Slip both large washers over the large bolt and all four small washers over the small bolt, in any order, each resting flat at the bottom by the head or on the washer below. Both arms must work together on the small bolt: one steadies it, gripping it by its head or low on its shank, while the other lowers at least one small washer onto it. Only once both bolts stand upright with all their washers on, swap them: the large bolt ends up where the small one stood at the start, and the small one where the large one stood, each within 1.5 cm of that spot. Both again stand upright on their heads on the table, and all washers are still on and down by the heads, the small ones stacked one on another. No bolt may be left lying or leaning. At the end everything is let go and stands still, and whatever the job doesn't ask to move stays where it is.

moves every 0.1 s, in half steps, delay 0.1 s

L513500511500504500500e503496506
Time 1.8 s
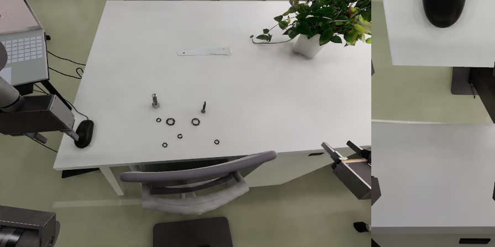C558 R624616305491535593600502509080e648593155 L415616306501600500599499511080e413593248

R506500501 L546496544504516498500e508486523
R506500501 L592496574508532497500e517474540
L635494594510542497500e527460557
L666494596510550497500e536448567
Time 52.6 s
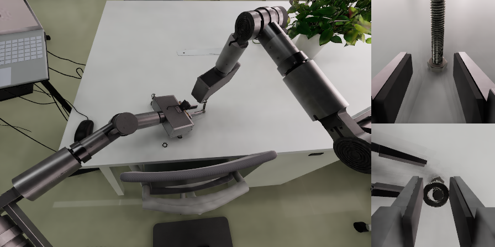C558 R523623352484598515572501570018e583566279 L520634349582534547549500413027e412593249

L510504503
L510502503
L508502503
L506502504
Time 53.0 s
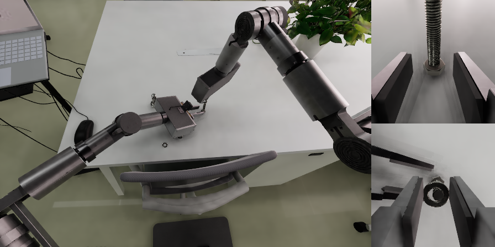C558 R523623352484598515572501570018e583566279 L522635349582534547550500413027e415593250

L506502502
L506502502
L506502502
L506502502
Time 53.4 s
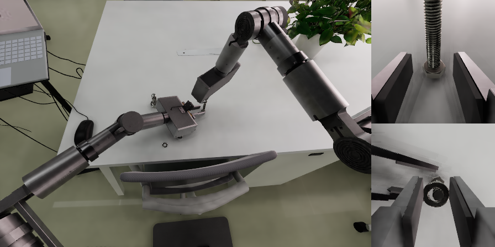C558 R523623352484598515572501570018e583566279 L523636350582534547550500413027e416593250

L506500502
L504500502
L504500502
L506500502
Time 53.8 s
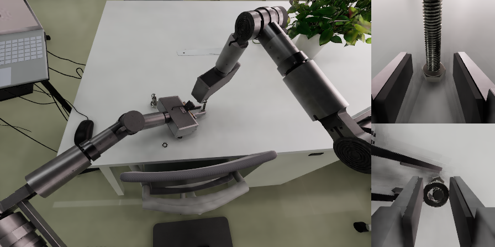C558 R523623352484598515572501570018e583566279 L524636350582534547550500413027e417593250

L506500502
L504500502
L504500502
L504498502
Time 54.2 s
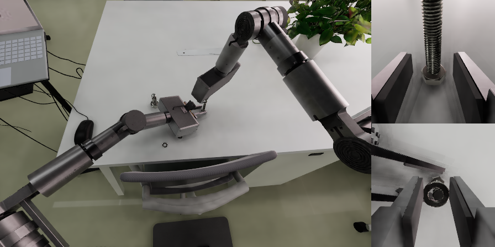C558 R523623352484598515572501570018e583566279 L525636351582534547550500413027e418593251

L504498502
L504498504
L502500502500500500480
L502500500500500500480
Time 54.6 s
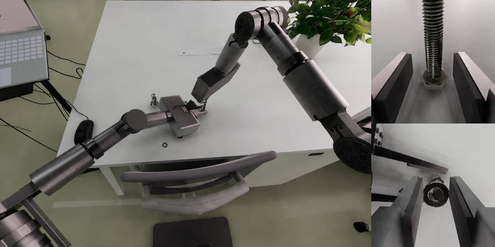C558 R523623352484598515572501570018e583566279 L525636351582534547550500413019e419593251

L500500500500500500495
L500500500500500500495
hold
hold
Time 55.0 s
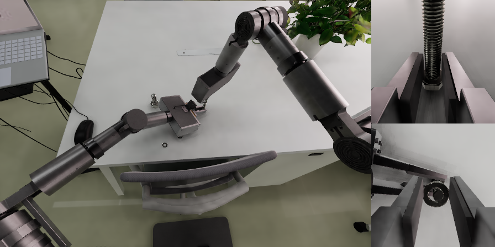C558 R523623352484598515572500570018e583566279 L526636351582534547550500413012e419593251

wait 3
R502500500
R504502500500498502500
hold
R504502502502498500500
R502502500
hold
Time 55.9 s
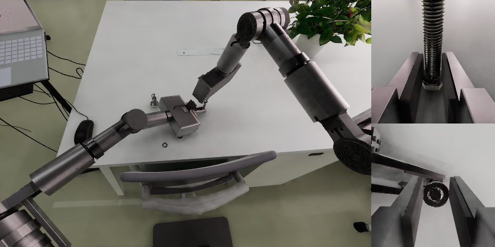C558 R524623352483597516571500571018e584567279 L526636351582534547550500413012e419593251

hold
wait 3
R500502500500498502500
R502502498
R504504498502498500500
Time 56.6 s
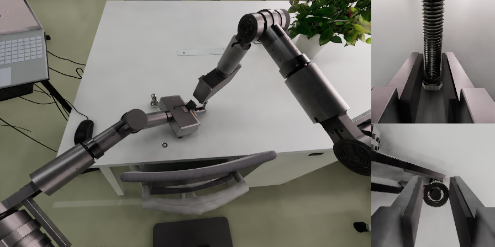C558 R524624352483597516570501571018e584568278 L526636351582534547550500413012e419593251

hold
R500504498
R500504498500496502500
hold
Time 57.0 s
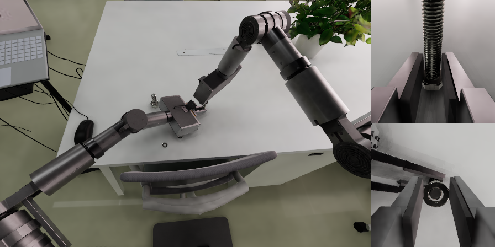C558 R524624352482597517569500572018e585569278 L526636351582534547550500413012e419593251

R502504500
R500504500502498500500
hold
R498504498502498502500
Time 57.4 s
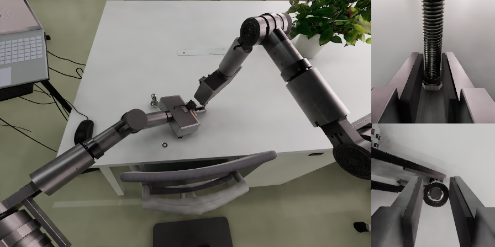C558 R524625352481597517568500573018e585570277 L526636351582534547550500413012e419593251

R500504500
R500506498500498500500
R500504500500496500500
hold
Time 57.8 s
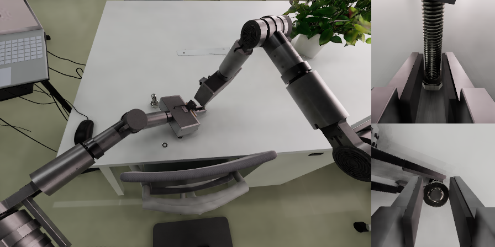C558 R524625352481596518567500574018e586571277 L526636351582534547550500413012e419593251

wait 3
R500504500
R498510500502498502500
R500516500
R502520498500498500500
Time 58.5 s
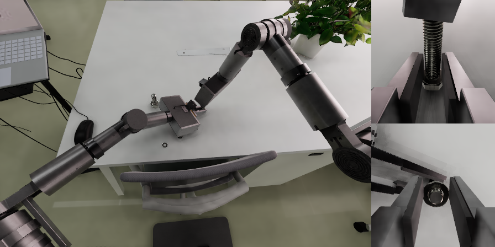C558 R524627352480596518566500575018e586572276 L526636351582534547550500413012e419593251

R500516498
R500512500502498500500
R500506500502498500514
R500504498500498500510
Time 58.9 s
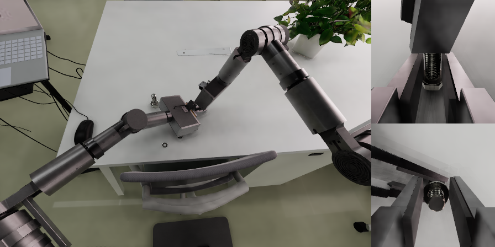C558 R524630352479596518565499576023e587573275 L526636351582534547550500413012e419593251

hold
hold
hold
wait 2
R500490500 L500500500500500500525
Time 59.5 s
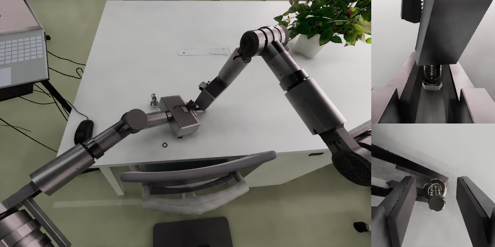C558 R524630352479596518564499577028e587574275 L526636351582534547550500413012e419593251

R500482500 L500500500500500500525
R500482500 L500500500500500500510
R500482500
R498484500
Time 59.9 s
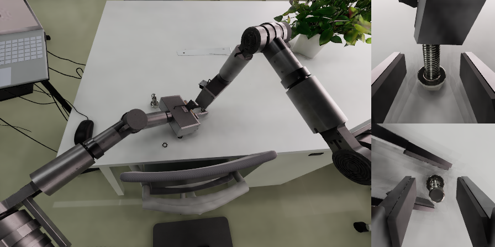C558 R524628352479596518564499577028e587573276 L526636351582534547550500413036e419593251

R498486502
R500488502
R500488500
R500490500
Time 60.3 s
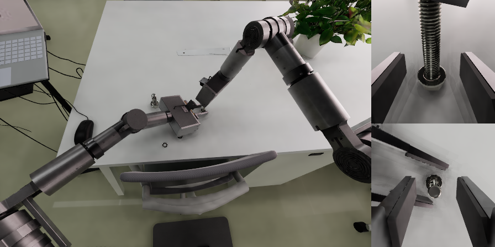C558 R524625352480596518564499577028e587572276 L526636351582534547550500413036e419593251

R500490502
R500490500e507496509
R498492500
R502494504
